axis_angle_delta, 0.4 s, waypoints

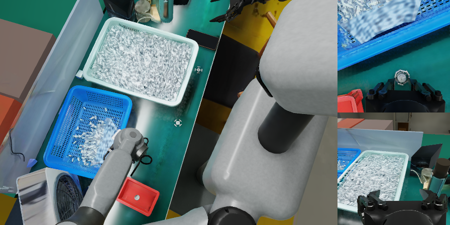R 300 -452 298, 75 31 -58, 38 -93 -1, 89. L 334 123 24, 6 -1 -100, -17 -98 0, 31. Camera 149 207 1109, 14 -27 -95, -89 -45 0

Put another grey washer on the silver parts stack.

left position: -0.9 -2.1 2.1; rotation: -0.17 -0.88 -0.44 1.6; gripper: 4.6
